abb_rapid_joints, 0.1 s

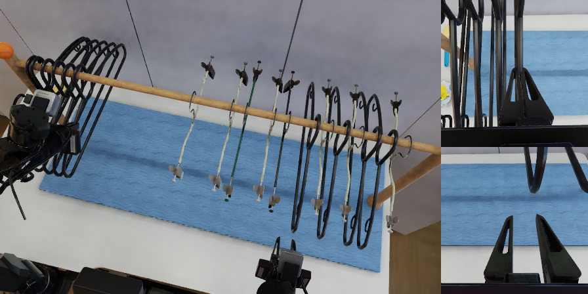R joints 37 53 -31 7 -33 17, 214 -278 185, 92 0 -39, 1 -100 0, 28. L joints -24 92 -105 55 18 -16, 335 240 290, 76 0 -64, 1 -100 0, 4. Camera 51 -167 982, 41 10 -91, 24 -97 0
T_ROB_R: MoveAbsJ [37.3,53.0,-31.2,6.6,-32.7,16.6], vmax, fine, tool0;
T_ROB_R: g_MoveTo 28.0;
T_ROB_L: MoveAbsJ [-23.9,92.3,-105.3,54.8,18.3,-16.2], vmax, fine, tool0;
T_ROB_L: g_MoveTo 3.7;

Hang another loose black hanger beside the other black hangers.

T_ROB_R: MoveAbsJ [37.2,53.0,-31.2,6.5,-32.6,16.6], vmax, fine, tool0;
T_ROB_R: g_MoveTo 27.4;
T_ROB_L: MoveAbsJ [-23.7,92.5,-105.3,54.9,18.1,-16.1], vmax, fine, tool0;
T_ROB_L: g_MoveTo 0.0;
